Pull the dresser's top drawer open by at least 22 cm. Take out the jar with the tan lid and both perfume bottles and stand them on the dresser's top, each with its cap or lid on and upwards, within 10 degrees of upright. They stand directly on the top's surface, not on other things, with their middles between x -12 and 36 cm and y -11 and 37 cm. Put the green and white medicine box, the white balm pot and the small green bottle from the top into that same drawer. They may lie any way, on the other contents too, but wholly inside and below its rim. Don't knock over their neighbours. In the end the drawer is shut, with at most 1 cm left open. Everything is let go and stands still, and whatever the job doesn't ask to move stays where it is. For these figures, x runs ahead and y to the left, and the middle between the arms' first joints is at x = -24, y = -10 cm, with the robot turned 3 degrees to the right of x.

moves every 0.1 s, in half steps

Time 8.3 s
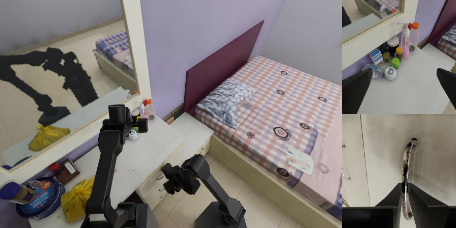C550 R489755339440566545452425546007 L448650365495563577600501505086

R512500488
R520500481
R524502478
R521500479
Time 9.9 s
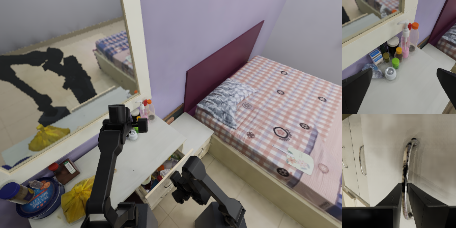C550 R501755328440566546452425546007 L448650365495563577600501505086

R501498498500500500526
R501500498500498500526
R501500498499500502522
hold
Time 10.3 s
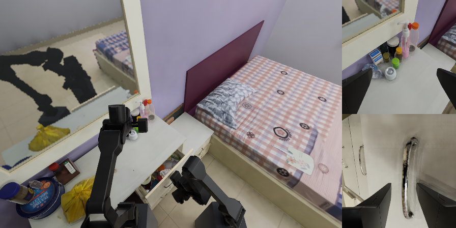C550 R501755328440565546453425546033 L448650365495563577600501505086

hold
hold
hold
R507492495497500496500
R511480492496500494500
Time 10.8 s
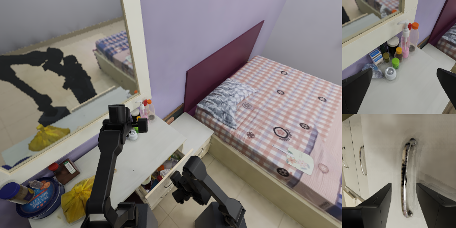C550 R502754327440567545452426547032 L448650365495563577600501505086

R510484494495500496500
R507484495495500496500
R508478493495500496500
R508484493
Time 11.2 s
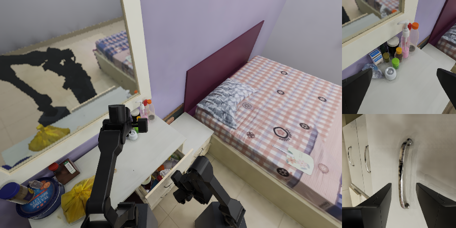C550 R504751326443570543449429549032 L448650365495563577600501505086

R504492497
hold
hold
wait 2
R498498499498502499500
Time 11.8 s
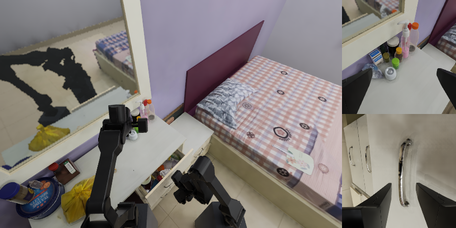C550 R504750325443570542449429549032 L448650365495563577600501505086

R498496499496504500500
R500490504492510503500
R499486506487514505500
R500482504481518507500
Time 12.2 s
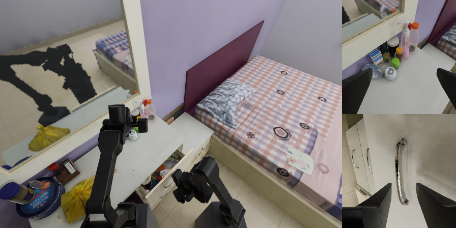C550 R504748326445572541454432558032 L448650365495563577600501505086

R503476504479522507500
R505472503478526509500
R508468502476528508500
R509464500473530509500
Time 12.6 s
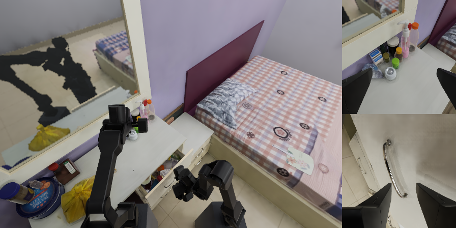C550 R505742326448576540470440575032 L448650365495563577600501505086

R512464497473532509500
R516462494472534511500
R521462493473534509500
R523462489473534509500
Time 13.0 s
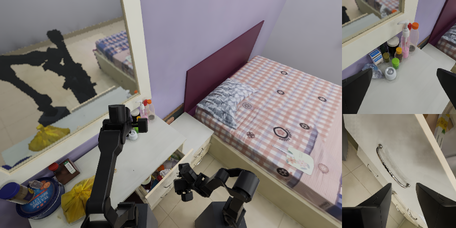C550 R508734324452579537493454589032 L448650365495563577600501505086

R524464487476532508500
R527466486476532508500
R527470484479530507500
R524472483481528507500
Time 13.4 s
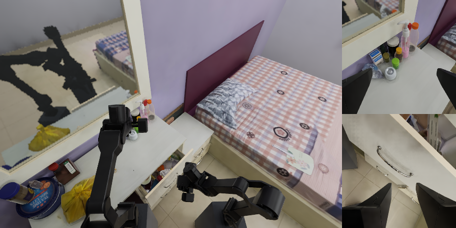C550 R513728321455582535515469594032 L448650365495563577600501505086

R523476484484524506500
R519482487487518505500
R515486492490514502500
R507490495495508502500
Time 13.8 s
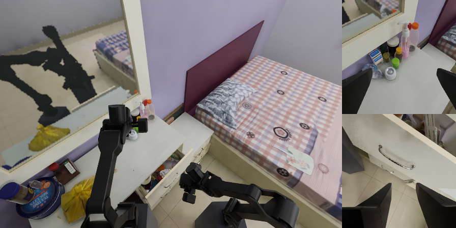C550 R516724319457584533527477593032 L448650365495563577600501505086

R504496497
hold
hold
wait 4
R497500501498502499500
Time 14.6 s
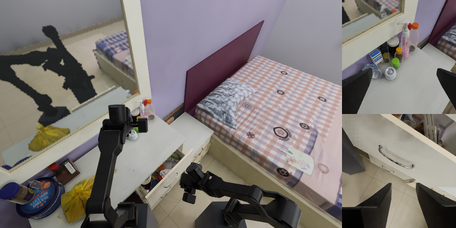C550 R516724319457584533529478593032 L448650365495563577600501505086

R490494511496506498500
R483490525490510497500
R476486537487516496500
R470488543483520494500
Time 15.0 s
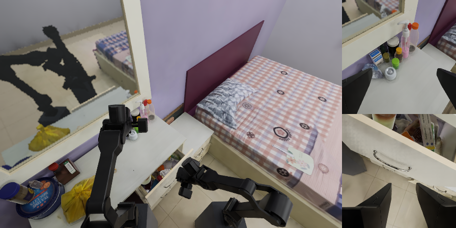C550 R512722324462587530536484592032 L448650365495563577600501505086

R466488552481522493500
R465490559481526493500
R467494564481528493500
R470500563479528492500
